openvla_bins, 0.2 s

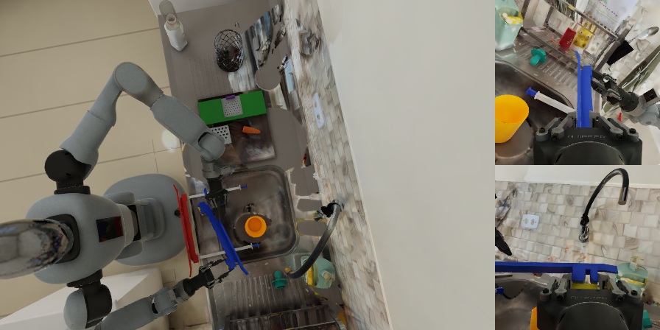R -73 386 1298, 86 -51 -10, 47 84 -28, 42. L -105 211 1304, 11 95 30, -80 26 -54, 21. Camera 1456, 1 -9 -100

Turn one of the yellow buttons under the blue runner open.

128 128 128 128 128 128 0 128 128 129 128 128 128 52
